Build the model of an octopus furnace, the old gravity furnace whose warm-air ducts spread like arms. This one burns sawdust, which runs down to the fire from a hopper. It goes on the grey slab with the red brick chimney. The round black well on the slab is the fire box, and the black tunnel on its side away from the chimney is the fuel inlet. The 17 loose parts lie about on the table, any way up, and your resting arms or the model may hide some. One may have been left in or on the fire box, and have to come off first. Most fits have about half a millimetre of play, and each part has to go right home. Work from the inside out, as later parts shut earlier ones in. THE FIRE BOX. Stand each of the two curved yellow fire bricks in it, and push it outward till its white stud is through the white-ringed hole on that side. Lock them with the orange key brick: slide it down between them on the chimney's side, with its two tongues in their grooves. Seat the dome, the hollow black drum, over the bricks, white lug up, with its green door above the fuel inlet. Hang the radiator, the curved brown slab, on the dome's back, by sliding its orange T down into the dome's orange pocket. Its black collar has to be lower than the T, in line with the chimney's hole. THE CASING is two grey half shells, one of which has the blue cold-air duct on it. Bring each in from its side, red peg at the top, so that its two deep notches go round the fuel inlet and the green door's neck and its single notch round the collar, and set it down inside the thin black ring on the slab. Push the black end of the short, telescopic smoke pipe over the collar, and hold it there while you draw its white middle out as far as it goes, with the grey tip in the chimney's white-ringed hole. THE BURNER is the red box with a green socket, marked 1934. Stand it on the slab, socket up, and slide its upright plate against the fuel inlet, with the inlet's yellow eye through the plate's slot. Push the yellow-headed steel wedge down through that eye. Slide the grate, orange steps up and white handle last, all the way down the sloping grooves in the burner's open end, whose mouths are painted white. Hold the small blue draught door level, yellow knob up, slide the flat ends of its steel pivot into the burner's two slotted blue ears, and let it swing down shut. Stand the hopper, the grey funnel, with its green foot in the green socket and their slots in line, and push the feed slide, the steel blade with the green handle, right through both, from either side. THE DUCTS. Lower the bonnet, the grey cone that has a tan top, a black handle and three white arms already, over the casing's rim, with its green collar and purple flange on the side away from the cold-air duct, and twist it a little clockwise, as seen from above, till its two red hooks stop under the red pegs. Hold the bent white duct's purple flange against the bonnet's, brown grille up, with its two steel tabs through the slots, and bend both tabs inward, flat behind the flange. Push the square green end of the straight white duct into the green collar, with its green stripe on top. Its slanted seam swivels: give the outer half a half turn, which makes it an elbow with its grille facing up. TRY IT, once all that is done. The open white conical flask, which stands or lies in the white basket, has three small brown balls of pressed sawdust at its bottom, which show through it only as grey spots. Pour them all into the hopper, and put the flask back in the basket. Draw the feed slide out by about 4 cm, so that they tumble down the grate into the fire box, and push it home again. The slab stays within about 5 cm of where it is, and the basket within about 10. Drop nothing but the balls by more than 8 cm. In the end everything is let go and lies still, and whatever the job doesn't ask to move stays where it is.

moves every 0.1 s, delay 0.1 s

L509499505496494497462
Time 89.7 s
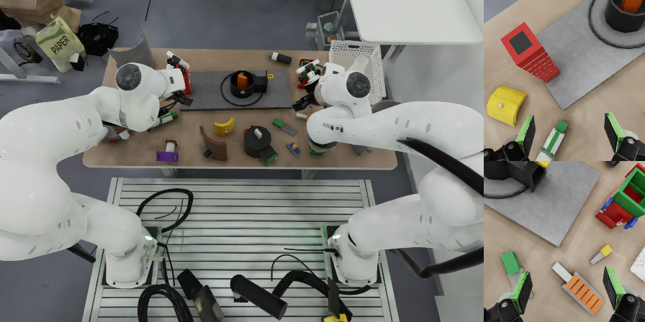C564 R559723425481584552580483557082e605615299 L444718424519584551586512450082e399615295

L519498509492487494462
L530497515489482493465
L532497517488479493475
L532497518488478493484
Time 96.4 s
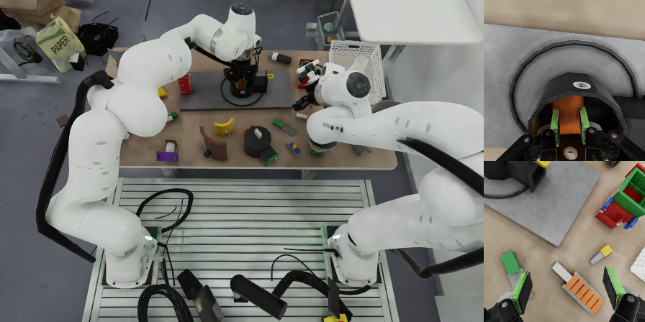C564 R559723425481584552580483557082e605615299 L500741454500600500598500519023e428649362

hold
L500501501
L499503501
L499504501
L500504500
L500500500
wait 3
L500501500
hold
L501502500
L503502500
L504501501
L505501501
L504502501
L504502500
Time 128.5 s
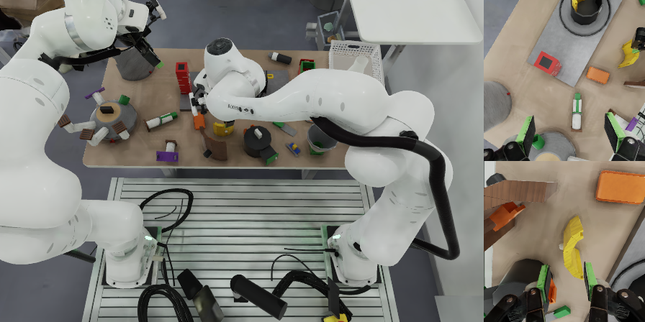C564 R486728400501600500465501594040e574626327 L432677428529593522555503417082e402615293

R499515501
R499512500
R499507501
R499504500
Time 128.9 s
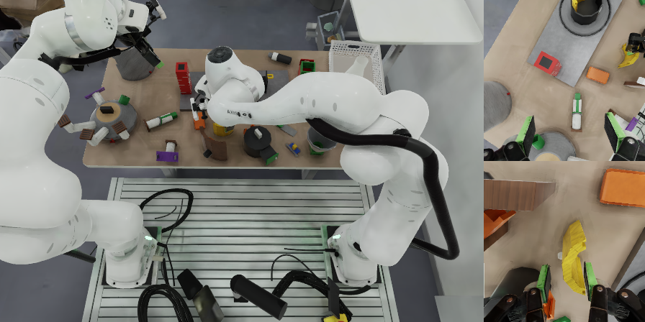C564 R486734401501600500465501594040e572627329 L432677428529593522555503417082e402615293

R499502501500501500460
R499502500500501500460
R499501501500500500464
R499500501500500500474
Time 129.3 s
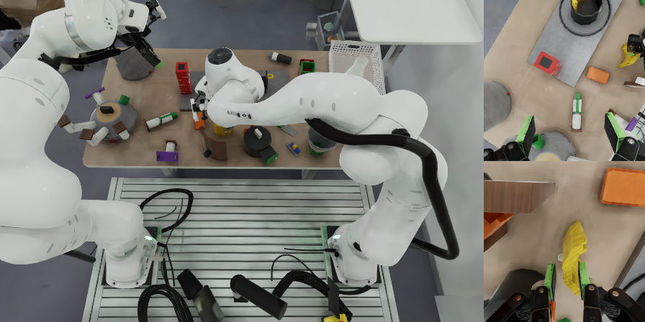C564 R486735400501600500466501594022e572627329 L432677428529593522555503417082e402615293

R499500501500500500483
R499500500500500500489
R499500500500500500489
R500500500500500500489
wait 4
R500494500
R500489500
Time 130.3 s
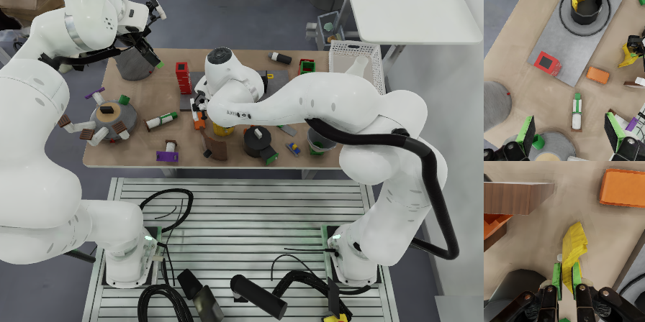C564 R485735401501600500466501594011e572627329 L432677428529593522555503417082e402615293

R502480505500501500490
R504475509500502500490
R509473520500504500490
R511473527500505500490
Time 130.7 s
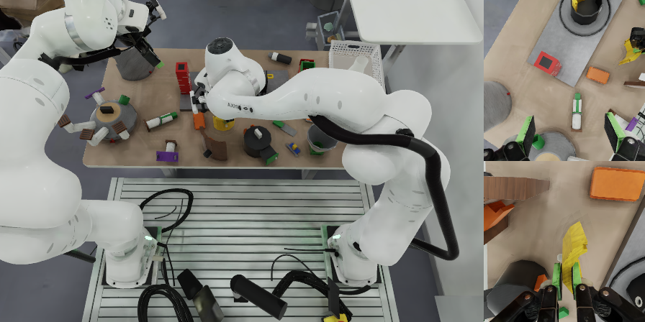C564 R486726404500600500468500595011e573627329 L432677428529593522555503417082e402615293

R515473539500507500490
R516473545499508500490
R518475550499508500490
R518477552499508500490
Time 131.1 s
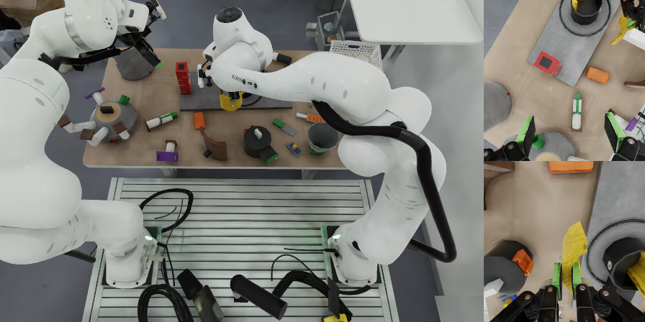C564 R493715421501600500479500598011e573629334 L432677428529593522555503417082e402615293

R517483550500508500490
R516487549499507500490
R512500539499505501490
R509509531499504501490
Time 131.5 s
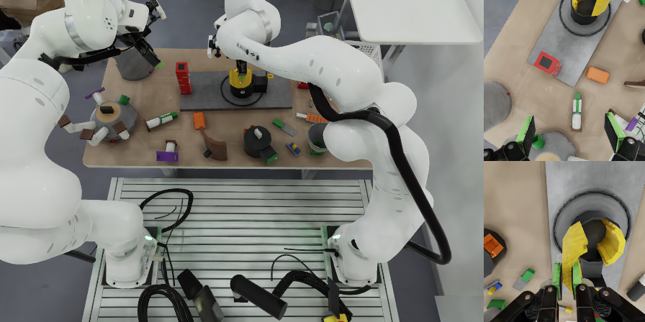C564 R500709442501600500490500600011e570636344 L432677428529593522555503417082e402615293

R504516515
R499514504
R497506498
hold
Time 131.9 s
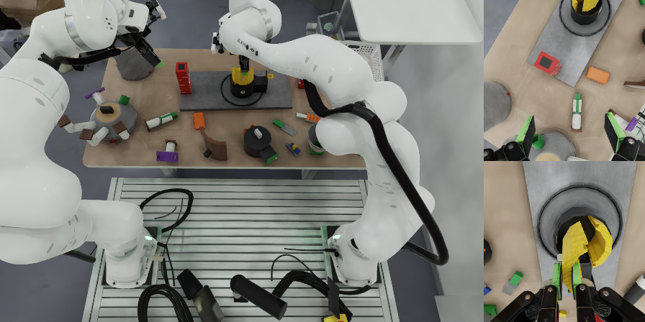C564 R502715448501600499493501600011e569641349 L432677428529593522555503417082e402615293

R500497500
hold
hold
hold
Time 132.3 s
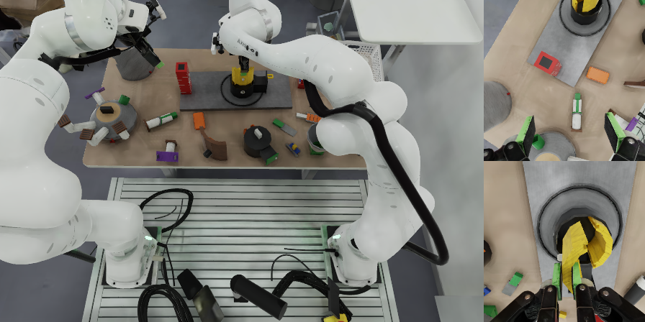C564 R502715448500600499493501600011e569641349 L432677428529593522555503417082e402615293

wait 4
R500507500
R499514499501500500490
R499523500
R500526500
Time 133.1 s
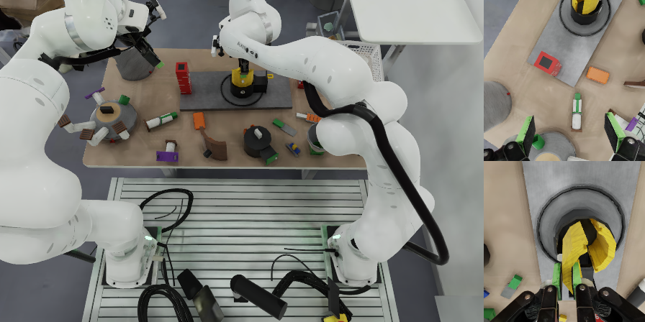C564 R502719447500600500493500600011e569641349 L432677428529593522555503417082e402615293

R501525501
R500524501
R499516501
R499508501
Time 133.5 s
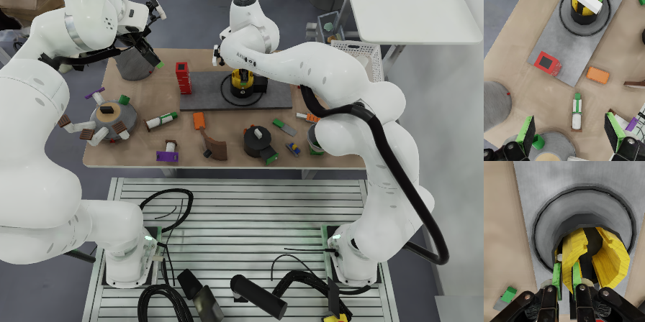C564 R502729447500600500493500600011e568641349 L432677428529593522555503417082e402615293

R499501500
R500501498
R500501495
R500500493499500500490
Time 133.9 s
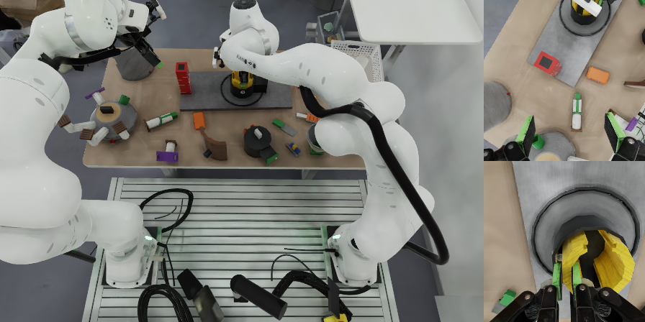C564 R502730446500600500493500600011e568641349 L432677428529593522555503417082e402615293

R500500493
R500500494498500499490
R500500496
R500500498
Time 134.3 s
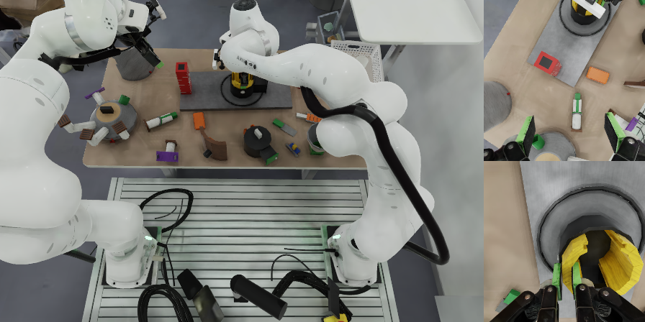C564 R502730444500600499492501600011e569640348 L432677428529593522555503417082e402615293

R500500498
R500500498
R500500498
R500500498
R500500498
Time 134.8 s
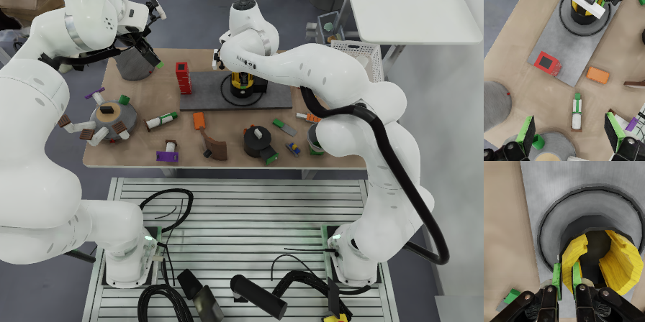C564 R502730444501600498492502600011e568641348 L432677428529593522555503417082e402615293

R500500498
R500500498
R500500498499501500524
R500500498499501500524
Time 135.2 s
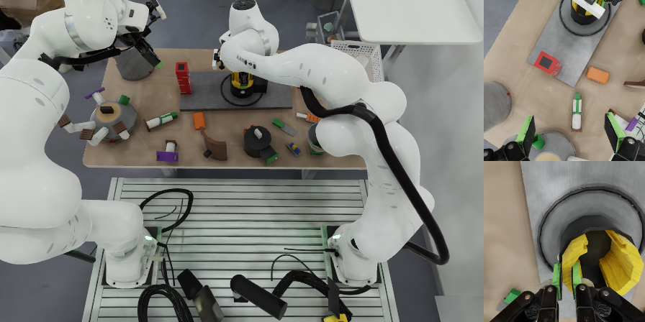C564 R502730444501600498493502600012e568641348 L432677428529593522555503417082e402615293

R500500498499500500523
R499499502501500501513
R500490502
R500481501
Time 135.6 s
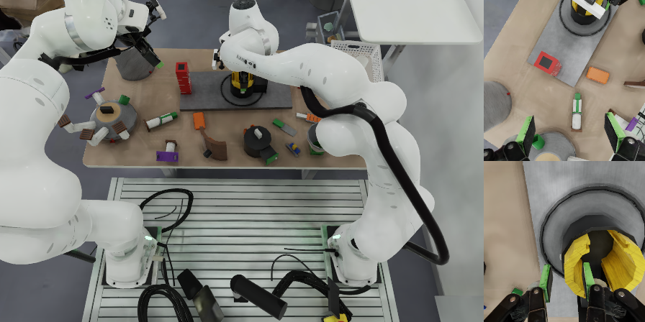C564 R502729444501600498493503600035e569640348 L432677428529593522555503417082e402615293

R506477486500506500536
R512481473500512499536
R519491454500518499532
R523497447501521499523
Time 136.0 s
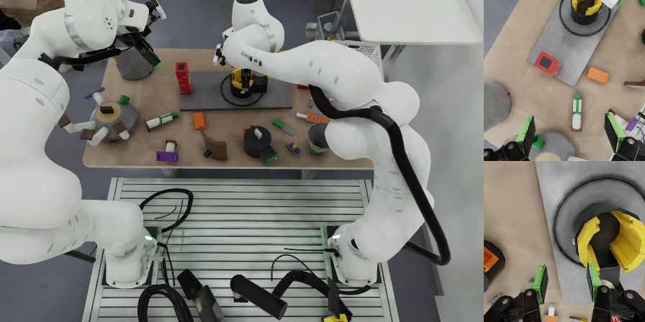C564 R505721436500600497506503600052e573634342 L432677428529593522555503417082e402615293

R520502442502524499514
R515502442502525499505
R497501448502525500500
R485501455502524500500
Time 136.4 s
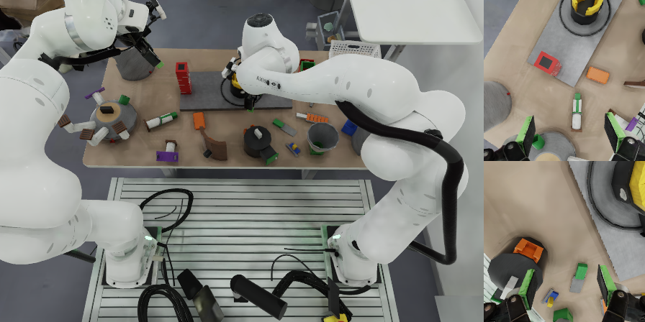C564 R512721413501600498540502591071e584622326 L432677428529593522555503417082e402615293

R465502468502523499500
R454504475501523499500
R445507494501524500500
R444511506500525499500
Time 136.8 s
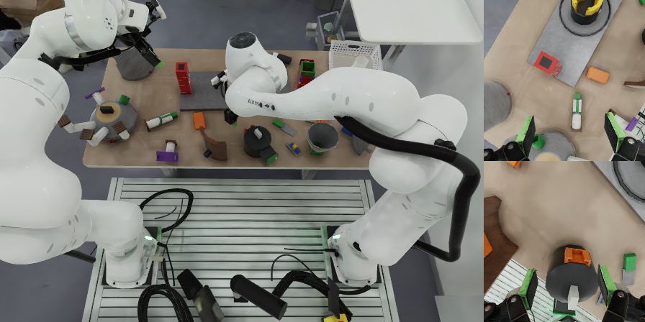C564 R497722399500600499570500572071e582622323 L432677428529593522555503417082e402615293

R448512519500523499500
R453511522500520499500
R454511526500521500500
R451512528500522500500
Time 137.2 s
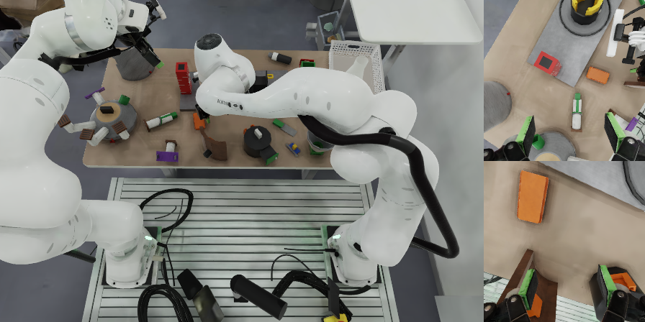C564 R477727405501600500589499545071e566632332 L432677428529593522555503417082e402615293

R454517526501519500500
R460518522501517500500
R478518512500510500500
R491518506499503499500
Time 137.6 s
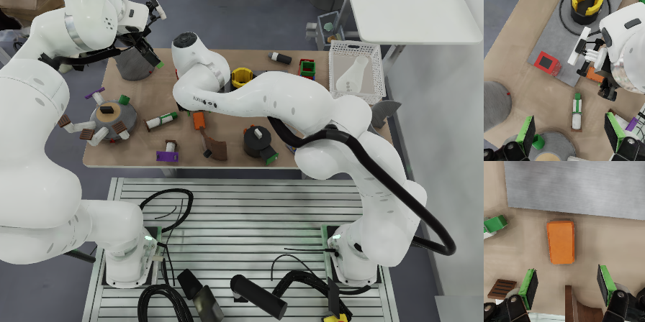C564 R460735414500600501598499520071e553647340 L432677428529593522555503417082e402615293

R499511501
R499502501
R499498501
hold
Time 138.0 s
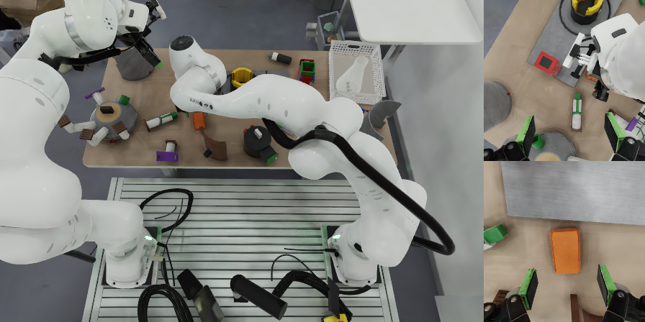C564 R458738415501600500598499519071e550651341 L432677428529593522555503417082e402615293

hold
hold
R499509500501500501500
R499518500
R499523500
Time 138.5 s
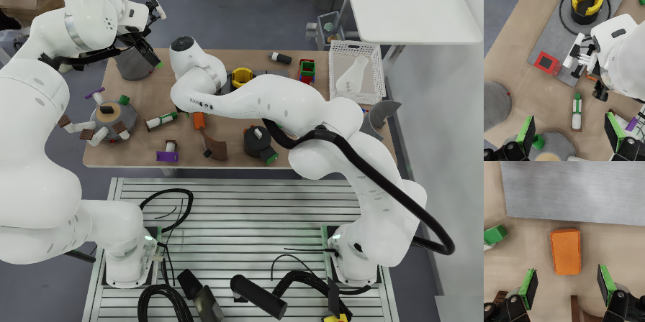C564 R458740415501600500598499518071e550652341 L432677428529593522555503417082e402615293

R500520501
R499514501
R500512500
R499507501
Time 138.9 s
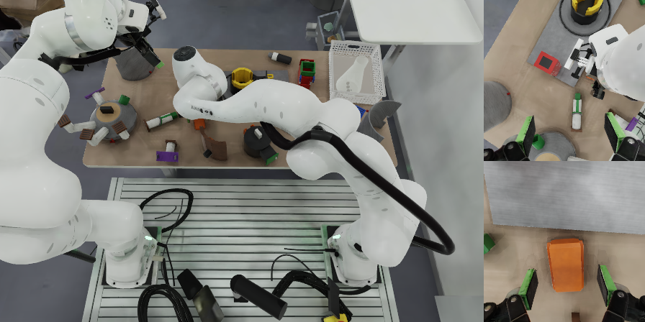C564 R458748415501600501598499518071e549653342 L432677428529593522555503417082e402615293

R499504500
R499501500500500500460
R499500500500500500460
R499500500500500500460
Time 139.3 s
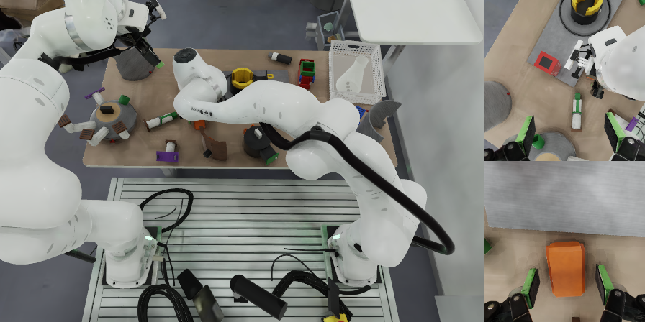C564 R458749415501600501598499518062e549653342 L432677428529593522555503417082e402615293

R499500501500500500460
R500500500500500500460
R500500500500500500460
R500500500500500500460
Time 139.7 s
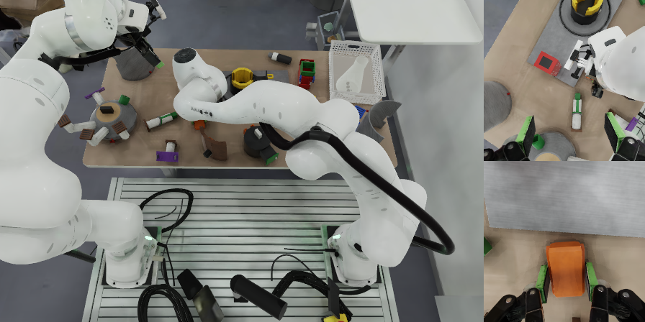C564 R458749415501600501598499518042e549654342 L432677428529593522555503417082e402615293

R500500500500500500460
R500494500
R500488500
R506477499502497502490
R512471499503494503490
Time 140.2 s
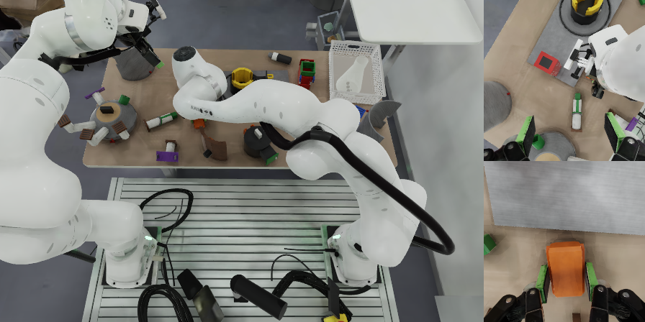C564 R458746415500600501598500519042e551651341 L432677428529593522555503417082e402615293

R523466497506490506490
R529464497508486507490
R537459495512482509490
R542453494514480510490
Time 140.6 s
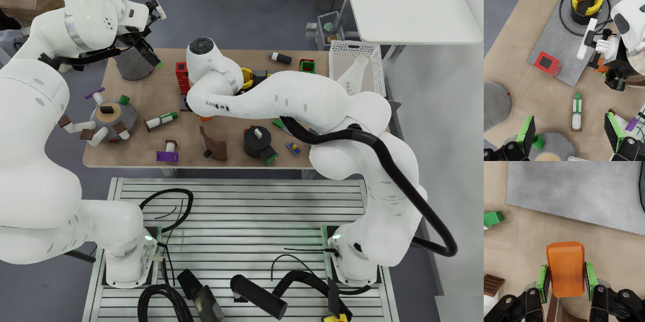C564 R467731415490599509593506536042e563636334 L432677428529593522555503417082e402615294

R544451493515480510490 L515494497495499496460
R545452493516480508490 L530488494490497491460
R542452494517480507490 L548487493483496487460
R542451493518480506490 L554492492480496485467
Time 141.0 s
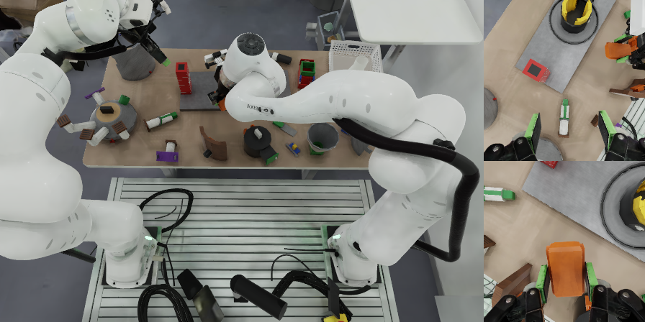C564 R484710413472593525577506563042e586620320 L440675426537592514558490419065e402615298

R543451493518481506490 L559494491478496485477
R543451493519482505490 L558492491478495485486
R534463495516486504490 L557491490477496487500
R525473495512490503490 L556493491477497488500
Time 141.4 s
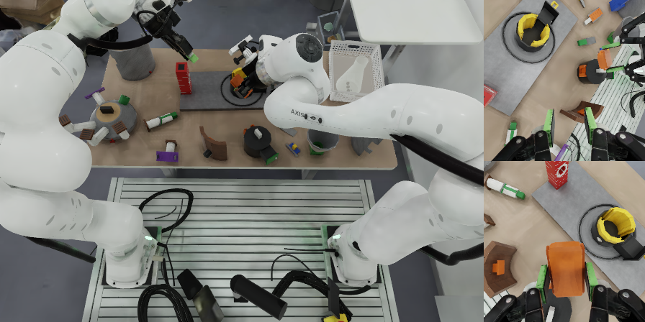C564 R501689412457581539558492581042e607615304 L464672422556582490557453432036e404616312

R509489498505494501490 L558494491477498489500
R502497500 L559493490476498489500
R498501500 L546500490484499493500
L532507492492500496500
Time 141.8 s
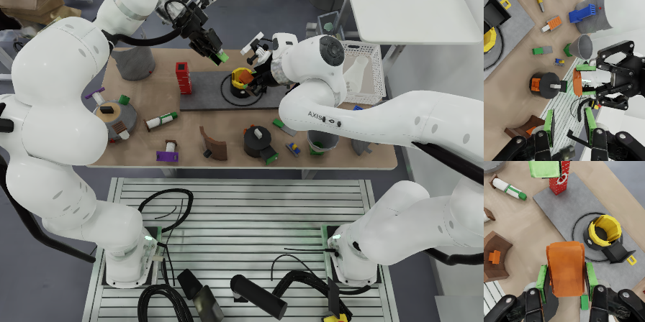C564 R506685411453578541552487584042e614615300 L488671418569565467549426454036e407619326

L513504494
L504499497
L498498500
hold
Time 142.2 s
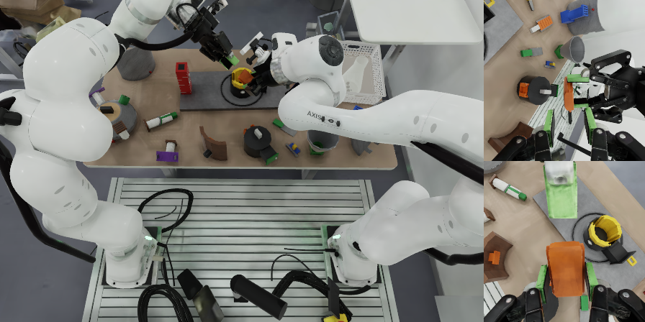C564 R506685411453578541552487584042e613615300 L494673417570562465547423458036e408620329

hold
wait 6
L506505497500499500500
L512510494499498500500
L516514492
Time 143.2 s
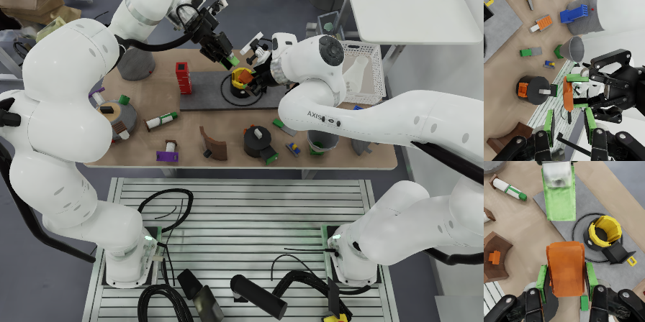C564 R506685411452578541552487584042e614615300 L495674416570562465547422458036e408620328

L515513493
L510509495
L508507496
L505504498
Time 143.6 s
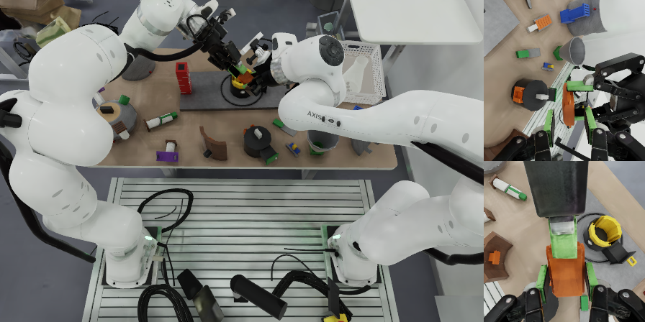C564 R506685411452578541552487584042e614615300 L501679413571561465548422459036e409620327

L503503499
L502501500500500500464
L501500500500500500464
L501500501500500500467
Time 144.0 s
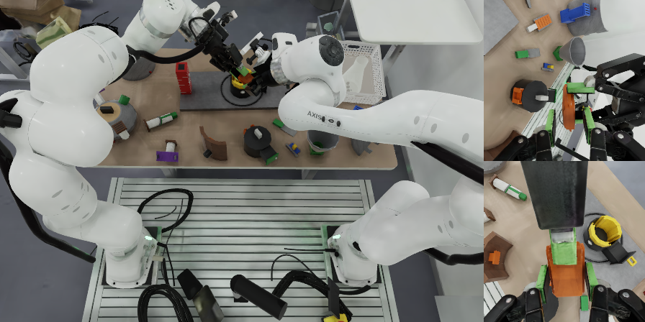C564 R506685411452578541552487584042e614615300 L502679412571561465548422459028e410620327

L500500501500500500477
L501500501500500500485
L500500501500500500485
R500500500500500500514 L500500501500500500485
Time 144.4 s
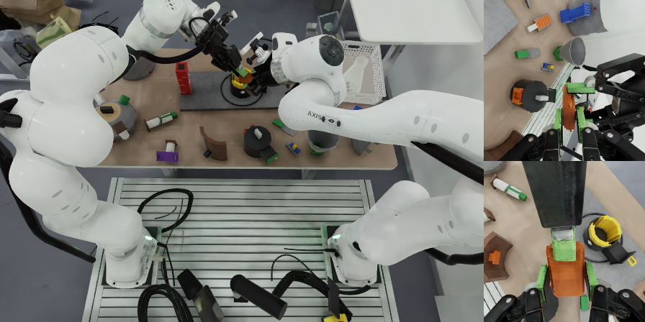C564 R506684411452578541552487584042e614615300 L502679412571562465548422459016e410620327

R500500500500500500513
R500500500500500500513
R500500500500500500506
R505493496
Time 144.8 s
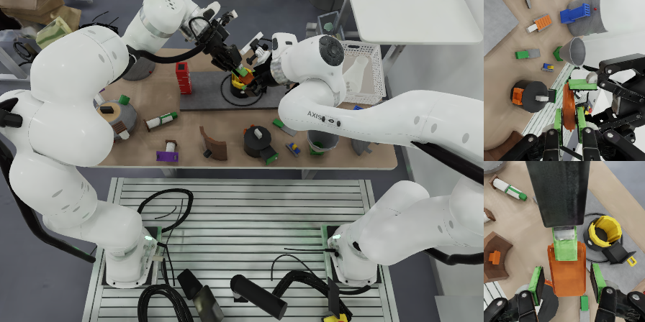C564 R506684411452578541552487584055e614615299 L502679413571561465548422459016e410620327

R509486492
R523479491497503500500 L495503511500497508490
R534479493495506501500 L491506523500494515490
R551488504490513502500 L492512534501491522490
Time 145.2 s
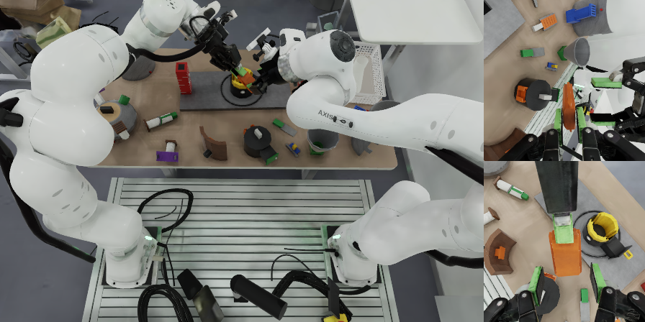C564 R512678409452578541555490583055e619616295 L500680415567566467554426461016e410620329

R559497512485517503500 L495519536501489524490
R564503519484519502500 L497523537502487525490
R562500519484519502500 L496521537503486525490
R563501517484520501500 L494520537505485525490
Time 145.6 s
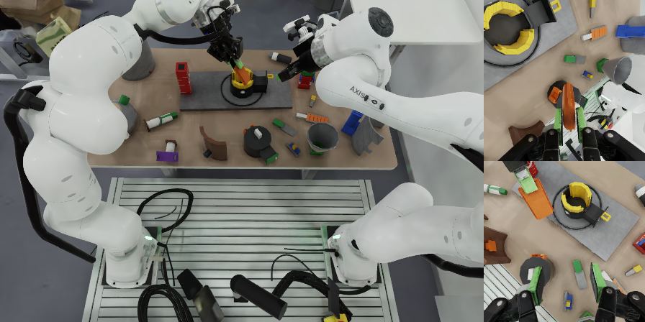C564 R536677415459584535574508567055e623618290 L497688430546586478582449473016e415625338

R563501518484520501500 L495520537506485524490
R562501520486521500500 L495521537506484523490
R561501520486521500500 L494522538507484522490
R550501515489517499500 L495525533507487519490
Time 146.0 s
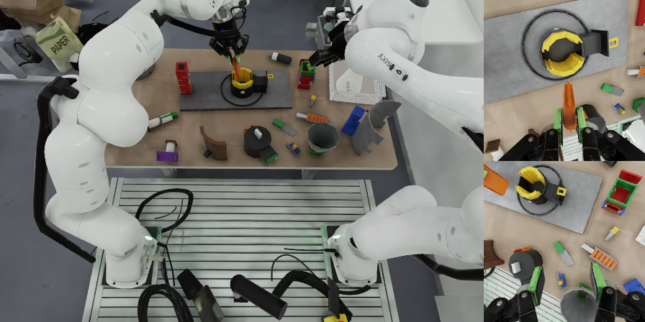C564 R563678423467590527590521538055e621617291 L494698445517598492598482492016e423633347

R537500512492512499500 L497527526507489515490
R515500506496506499500 L498523514504494508490
R506500502 L499517505502498503490
L498506500
